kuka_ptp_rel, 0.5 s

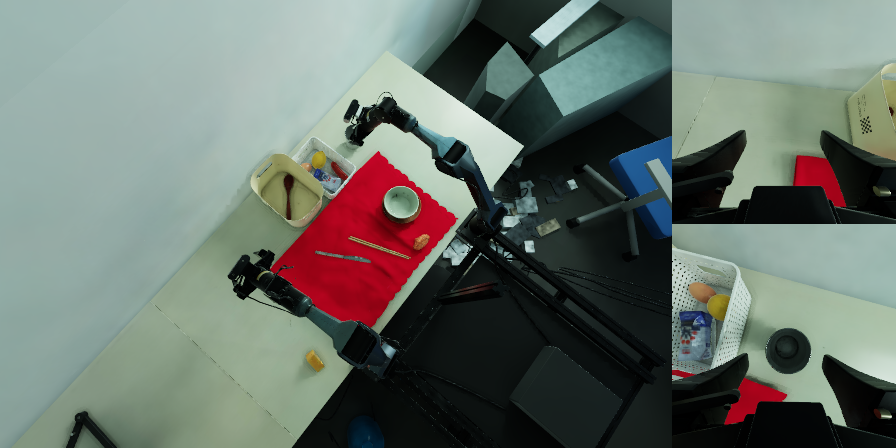R joints 2 138 -129 5 66 -14, 567 -272 123, 37 9 -93, 25 -97 1, 99. L joints 7 109 -84 0 31 0, 505 363 202, 66 9 -74, 13 -99 -1, 100. Camera 195 311 1376, 16 -20 -97, -77 -64 1

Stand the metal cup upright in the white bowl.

R: PTP_REL {A1 0.06, A2 4.13, A3 0.24, A4 0.03, A5 -4.33, A6 -0.24}
R: GRIP(99.1)
